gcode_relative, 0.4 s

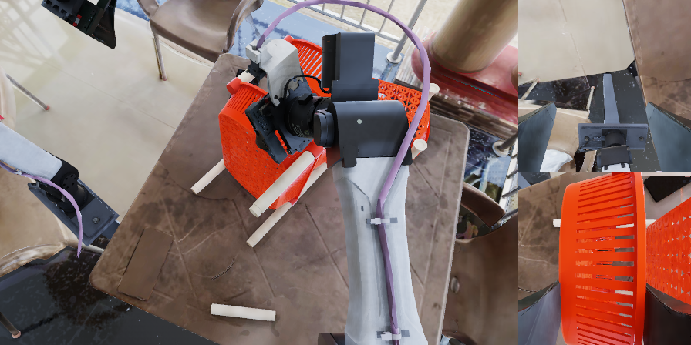R 313 12 299, 4 78 -63, 100 -5 0, 63. L 270 411 315, 46 -1 -89, 3 -100 2, 87. Camera 60 -165 776, 33 27 -90, 63 -78 0

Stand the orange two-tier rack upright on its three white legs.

T1 G91 G1 X-26.9 Y-19.8 Z23.1 A-0.3 B0.5 C-0.2 S39.5
